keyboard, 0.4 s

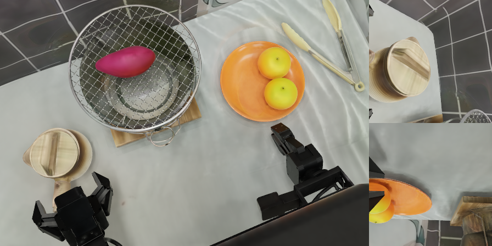R 210 788 118, -33 55 77, -22 -84 50, 18. L -236 726 5, -53 55 65, 84 25 48, 107. Camera 841, 0 98 18, 100 0 0

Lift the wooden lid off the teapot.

R> x1 L> d3 w17 i8 q9 l1
